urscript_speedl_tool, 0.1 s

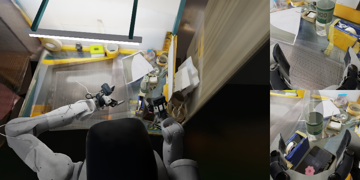R 99 1006 408, -39 18 90, 92 4 39, 101. L -98 1041 441, 83 22 51, 52 -1 -85, 106. Camera 1160, 0 91 41, 100 0 0

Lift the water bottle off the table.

speedl(in_tool([-0.005, 0.012, 0.024, -0.04, -0.11, -0.12]), a=5) # right
rq_move(50) # right
speedl(in_tool([-0.011, -0.019, -0.002, 0.04, 0.01, 0.00]), a=5) # left
rq_move(38) # left
